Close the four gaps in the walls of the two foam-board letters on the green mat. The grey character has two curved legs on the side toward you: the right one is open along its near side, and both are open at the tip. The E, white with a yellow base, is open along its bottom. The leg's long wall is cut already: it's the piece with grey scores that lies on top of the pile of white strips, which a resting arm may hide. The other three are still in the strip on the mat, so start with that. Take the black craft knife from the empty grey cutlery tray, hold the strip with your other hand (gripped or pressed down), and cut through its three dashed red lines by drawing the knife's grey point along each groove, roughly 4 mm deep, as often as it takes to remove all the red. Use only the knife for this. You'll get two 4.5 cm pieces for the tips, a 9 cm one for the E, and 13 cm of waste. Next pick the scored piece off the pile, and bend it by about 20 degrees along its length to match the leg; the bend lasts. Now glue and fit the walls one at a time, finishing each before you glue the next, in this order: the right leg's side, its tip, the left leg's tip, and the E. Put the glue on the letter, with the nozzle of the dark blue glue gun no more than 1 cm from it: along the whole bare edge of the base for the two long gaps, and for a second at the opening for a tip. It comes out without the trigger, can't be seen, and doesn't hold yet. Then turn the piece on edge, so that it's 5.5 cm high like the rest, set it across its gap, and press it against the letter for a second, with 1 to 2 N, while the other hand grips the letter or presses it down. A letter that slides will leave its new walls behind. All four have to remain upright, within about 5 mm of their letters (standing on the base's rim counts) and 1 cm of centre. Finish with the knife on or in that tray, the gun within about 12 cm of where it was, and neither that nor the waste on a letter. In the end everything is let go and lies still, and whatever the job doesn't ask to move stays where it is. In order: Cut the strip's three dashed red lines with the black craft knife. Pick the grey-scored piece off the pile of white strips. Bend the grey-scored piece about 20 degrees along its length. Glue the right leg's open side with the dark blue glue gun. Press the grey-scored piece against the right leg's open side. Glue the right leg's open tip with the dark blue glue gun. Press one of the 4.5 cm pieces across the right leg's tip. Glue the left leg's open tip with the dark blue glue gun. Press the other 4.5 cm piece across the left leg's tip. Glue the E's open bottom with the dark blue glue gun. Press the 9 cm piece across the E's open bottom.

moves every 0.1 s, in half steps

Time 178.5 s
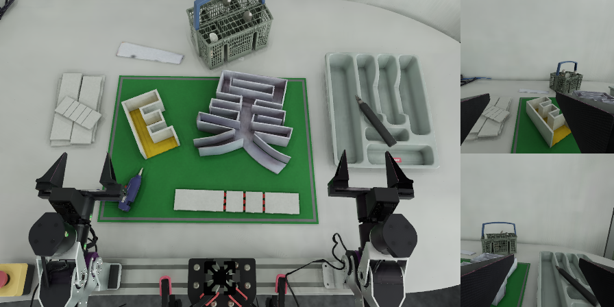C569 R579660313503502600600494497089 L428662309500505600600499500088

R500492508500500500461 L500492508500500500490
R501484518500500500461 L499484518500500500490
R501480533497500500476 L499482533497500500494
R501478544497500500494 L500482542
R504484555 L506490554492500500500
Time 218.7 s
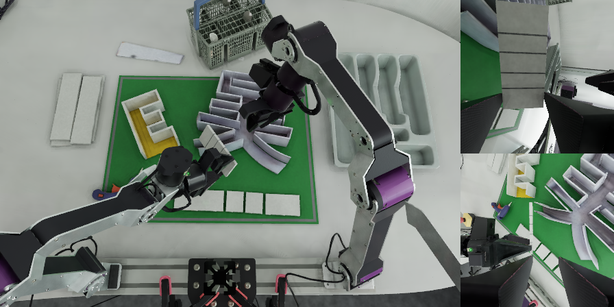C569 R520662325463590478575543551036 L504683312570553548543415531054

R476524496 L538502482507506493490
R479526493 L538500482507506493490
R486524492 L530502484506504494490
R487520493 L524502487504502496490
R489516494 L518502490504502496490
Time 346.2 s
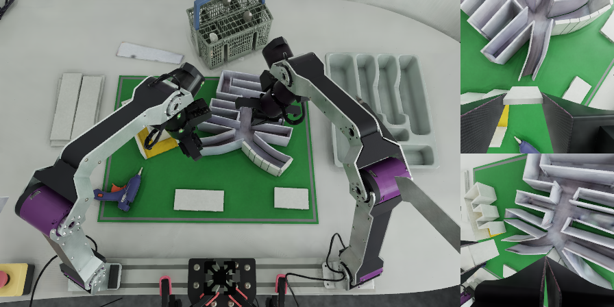C569 R520686339460591496591540512000 L480686329513599509551501414043

R540510554503500469500
R525506545504500479500
R523508542503500483500
R528510542503498477500
R528510545504498479500
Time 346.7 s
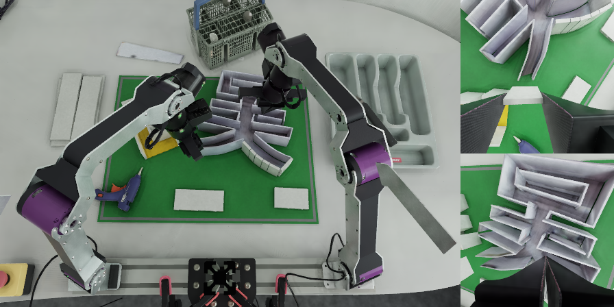C569 R528688349482598498598518512000 L480686329512599508551501414043

R517506528503500489500
R514504523501500490500
R517504523500500489500
R516504524501500490500
R516504521501500490500
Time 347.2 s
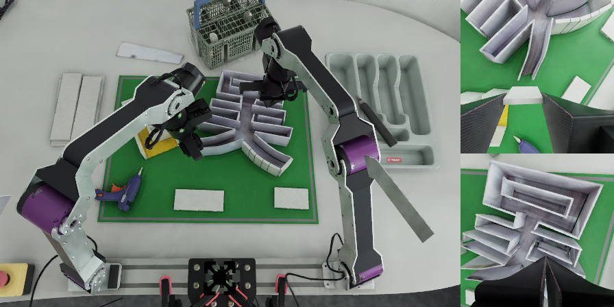C569 R531689354491600499599509512000 L480686329512599508551501414043

R516504518500498492500
R513504518501498493500
R513504518501500493500
R513502516501500493500
R510502513
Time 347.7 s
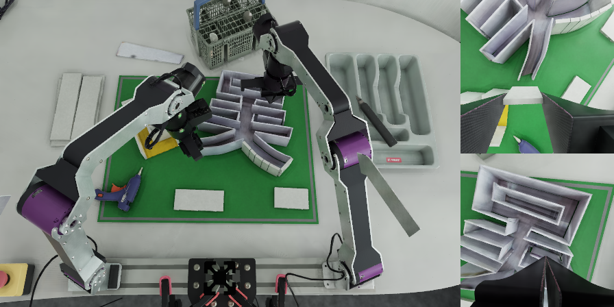C569 R533690357498600499599502513000 L480686329512599508551501414043

R507502507
R506500503
R506500503
R506500503
R506500503
R504500501
hold
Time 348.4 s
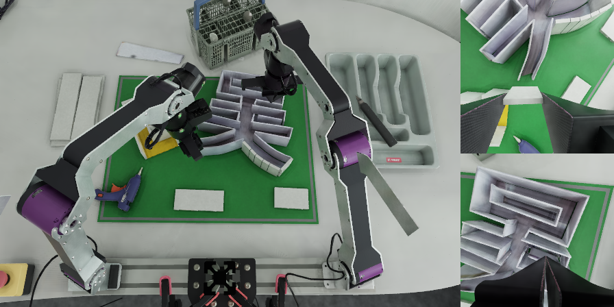C569 R534690358498600500599502513000 L480686329512599508551501414043

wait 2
R501518501 L501526501
R501532501 L501548501497500503490
R503530497 L500546497
R504528496 L500544497
R501526499 L501538499
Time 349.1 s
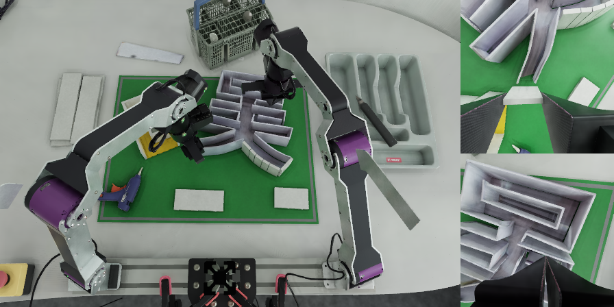C569 R534695358498600500599502513000 L480694330511599507552500414043

R501522499 L501532499
R501518499 L500528497
R501518499 L501524499
R501512499 L500516497
R500512497 L500514497
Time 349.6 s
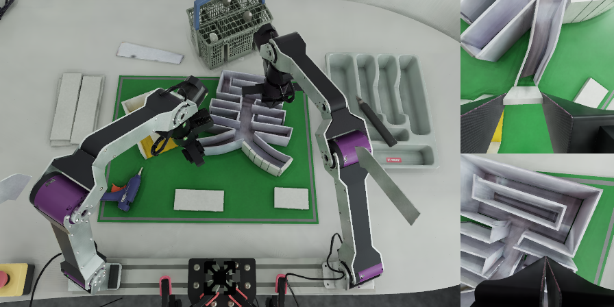C569 R534698358498600500599502513000 L480699330510599506552500414043

R500514497 L501514499
R501514496 L501512499
R503518494 L501508499
R501522493 L501504499
R503526492
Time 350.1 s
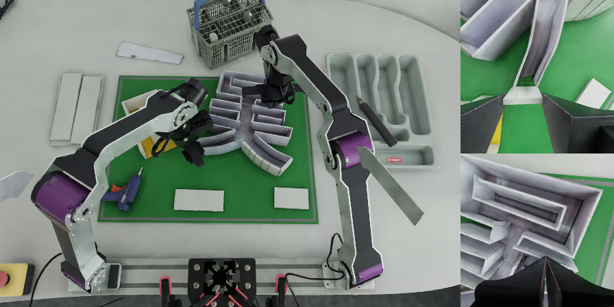C569 R534699358498600502599502513000 L480700329510599506552500414043

R503526492
R503526492
R503526492
R503526492494500497500
R503526492494500497500
R503526492494500497500
R503526492494500497500
R503526492494500497500
R503526492494500497500 L503502500
R503526492 L506506500
R503526492494500497500 L503508500
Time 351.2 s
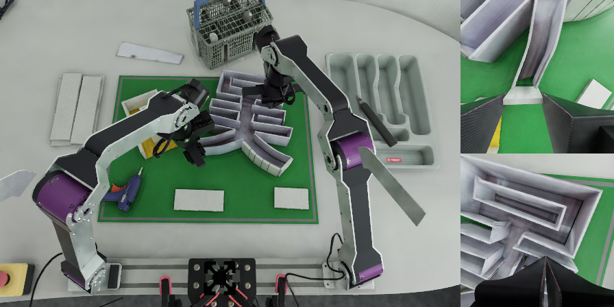C569 R534699358497600502599502513000 L481701329511599507551500414043

R503526492494500497500 L501508501
R503526492494500497500 L500506500
R503526492494500497500 L500506500
R503526492494500497500 L499506499
R503526492494500497500 L499506499
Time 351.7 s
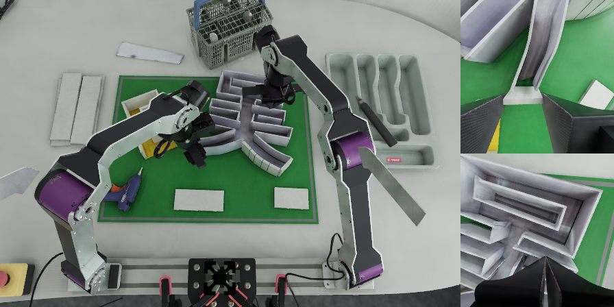C569 R534699358497600502599502513000 L481703329511599506551500414043

R503526492494500497500 L500506500
R503526492494500497500 L500506500
R503526492494500497500 L500508500
R503526492494500497500 L500508500
R503526492494500497500 L500500500
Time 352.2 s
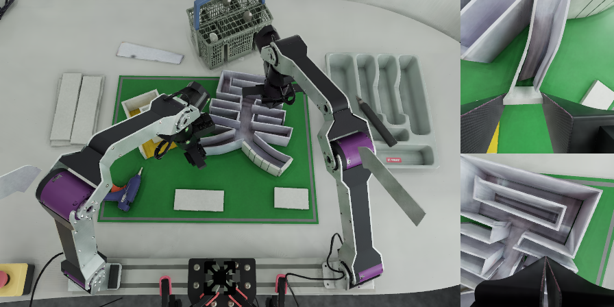C569 R534699358497600502599502513000 L481704329511599507551500414043

R503526492494500497500
R503526492494500497500
R503526492494500497500
R503526492494500497500 L500498500
R503526492494500497500 L499496499
R503526492494500497500 L500496500
R503526492494500497500 L503498503
R503526492494500497500 L504498501
R503526492494500497500
R503526492494500497500
R503526492494500497500
R503526492
R503526492494500497500
R503526492494500497500
R503526492494500497500
R503526492494500497500
R503526492494500497500
R503526492494500497500
R503526492494500497500 L501500501
R503526492494500497500
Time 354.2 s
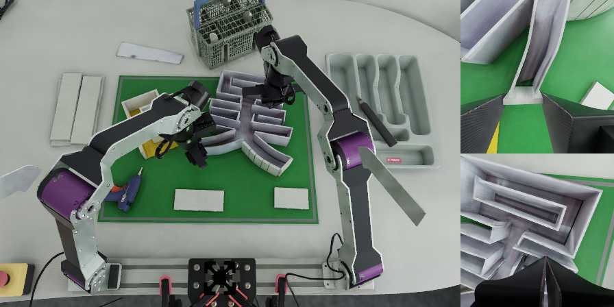C569 R534699358497600502599502513000 L482703330511599507551500414043

R503526492494500497500
R503526492494500497500 L501500501
R503526492494500497500
R503526492494500497500
R503526492494500497500 L501500501
R503526492494500497500
R503526492494500497500 L501500501
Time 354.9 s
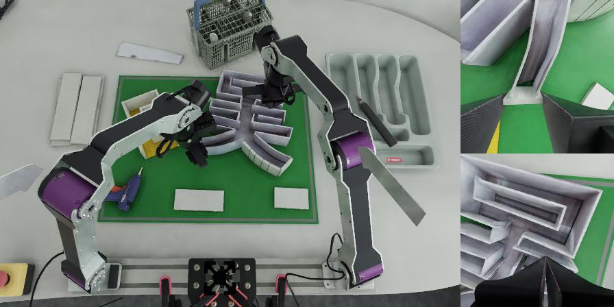C569 R534699358497600502599502513000 L482703330511599507551500414043

R503526492494500497500 L501500501
R503526492494500497500
R503526492494500497500 L503500500
R503526492494500497500 L503500500
R503526492494500497500
R503526492494500497500 L503500503
R503526492494500497500
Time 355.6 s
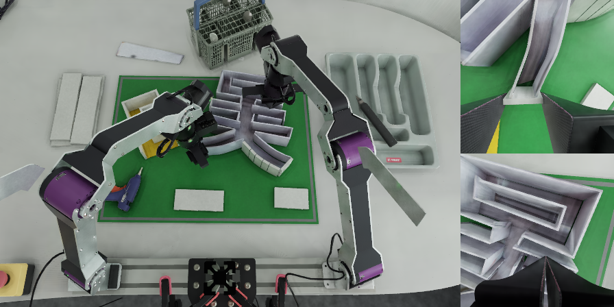C569 R534699358497600502599502513000 L483703330510599506551500414043

R503526492494500497500
R503526492
R503526492 L504500501
R503526492494500497500
R503526492494500497500
R503526492494500497500
R503526492494500497500 L503500503
R503526492494500497500 L500500500
R503526492494500497500
R503526492494500497500
R503526492494500497500
R503526492494500497500
